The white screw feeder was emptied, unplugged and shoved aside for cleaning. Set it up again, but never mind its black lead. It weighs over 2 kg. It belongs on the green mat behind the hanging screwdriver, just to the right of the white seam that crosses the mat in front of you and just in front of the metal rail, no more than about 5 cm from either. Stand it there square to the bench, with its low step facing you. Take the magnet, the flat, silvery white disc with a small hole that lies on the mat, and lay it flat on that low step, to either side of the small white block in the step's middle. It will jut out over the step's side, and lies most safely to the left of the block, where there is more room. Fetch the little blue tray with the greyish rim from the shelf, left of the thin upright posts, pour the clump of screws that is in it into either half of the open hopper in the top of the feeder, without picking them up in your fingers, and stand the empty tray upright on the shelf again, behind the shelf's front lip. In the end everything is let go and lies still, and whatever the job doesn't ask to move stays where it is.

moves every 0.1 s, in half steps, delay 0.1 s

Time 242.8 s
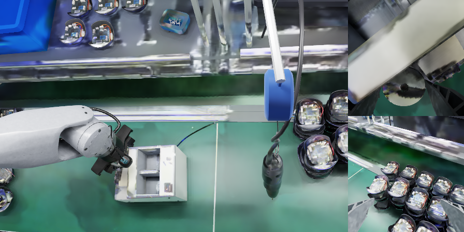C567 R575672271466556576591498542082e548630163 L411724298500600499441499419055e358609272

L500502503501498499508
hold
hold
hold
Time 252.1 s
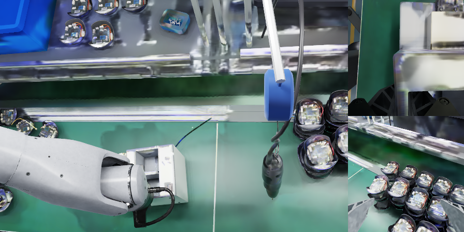C567 R575672271466556576591498542082e548630163 L434718269493600496488503599008e392591276

L568486535507470499493
L569490536507468499493
L571494535506468497493
L570494534504468499493
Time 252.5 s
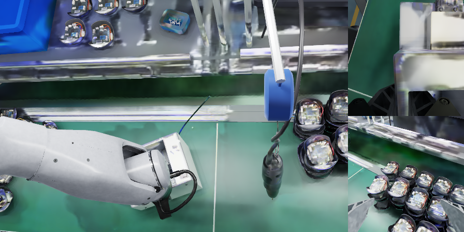C567 R575672271466556576591498542082e548630163 L447717274494600496463501593008e402591276

L568494535504468499493
L569494539506466497493
L569492539506466497493
L568492538504468499493
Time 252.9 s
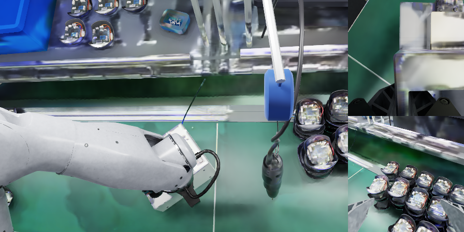C567 R575672271466556576591498542082e548630163 L459718279495600495440501580008e412594276

L568494541504466499493
L566494542504466499493e531528507
L564492545504466499493e524532511
L500500500500500500492
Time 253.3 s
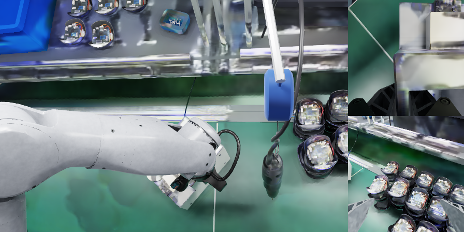C567 R575672271466556576591498542082e548630163 L469718284495600494423500563011e419597276

L500500500500500500490
L489496497500504503493
L491496503500502503493
L489496502501500501493
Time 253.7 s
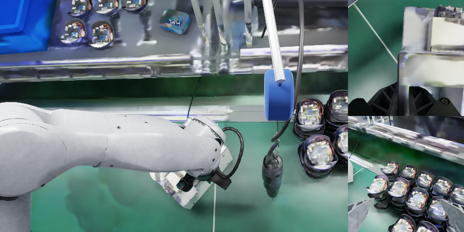C567 R575672271466556576591498542082e548630163 L470719283495600493423501564008e420598276

L490496501
L490496501
L491498503
L493498504
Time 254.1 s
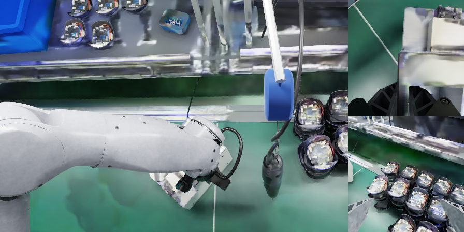C567 R575672271466556576591498542082e548630163 L470719283496600493423501563008e419598276

L493498504
L493498504
L493498504
L493498504
L493496504
L493492504
L493488504
L494484505e481498506
L504478510503496500492e481500506
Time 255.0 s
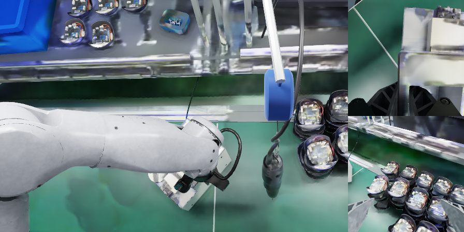C567 R575672271466556576591498542082e548630163 L469718283494600493423500564009e419598276

L511476509501494499491
L528478515501488499490
L500500500500500500492
L500500500500500500491
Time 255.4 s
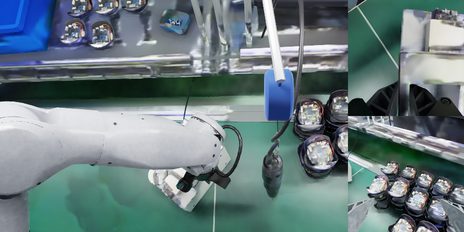C567 R575672271466556576591498542082e548630163 L470717283494600492420500561009e418598276

L489500497497494506492
L482500501501498504493
L486500502503500503493
L486500502501502504493
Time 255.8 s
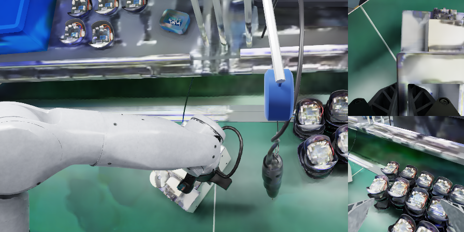C567 R575672271466556576591498542082e548630163 L470718282495599491420501559008e418599277

L490498504
L490498504
L491498505
L491498505
L491498505
L491498505
L493502504
L496504504503500506493
L498508504503500506493
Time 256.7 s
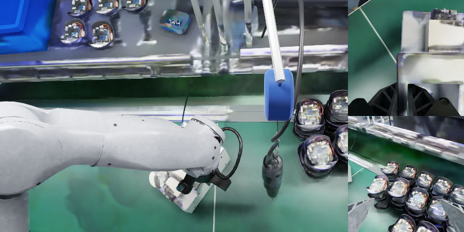C567 R575672271466556576591498542082e548630163 L470718281494599491420500560007e419599277

L500508506503500506493e500520511
L498506507501498504514e494518511
L498504507501498501512
L496502504501500501509
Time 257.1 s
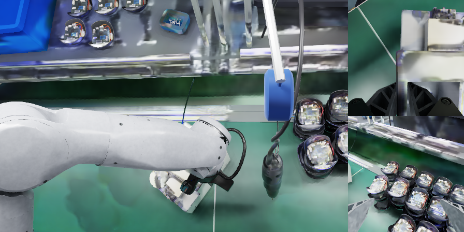C567 R575672271466556576591498542082e548630163 L470719282491599492420498560014e419601278

hold
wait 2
L500506500503500497500
L500512500503502494500
L499510499
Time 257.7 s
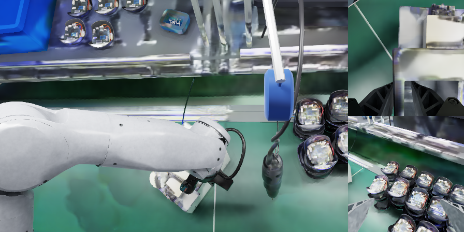C567 R575672271466556576591498542082e548630163 L470720283492599494420497560019e419601278

L499510501502502496500
L501512501504504493500e480516513
L499510499e481518515
L500504494499500499481
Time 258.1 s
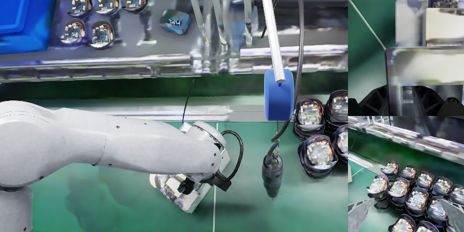C567 R575672271466556576591498542082e548630163 L470722283495600496422498562019e417603279

L502500496500500500481
L494500503501500501492
L493500504501500501494
L493500504501500501494
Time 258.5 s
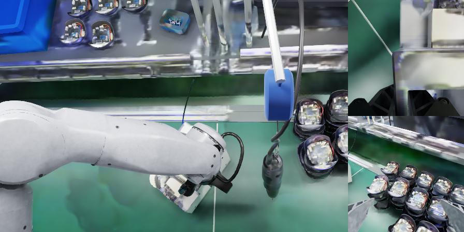C567 R575672271466556576591498542082e548630163 L471722282496600496422500562007e416604280

L493500504501500501494
L493500504
L493500504
L493500504
L493500504
L493500504
L493500504
L493500504
L493500504
L493498504
L493496504
L493492504
L493490504
L496484507
L500478508
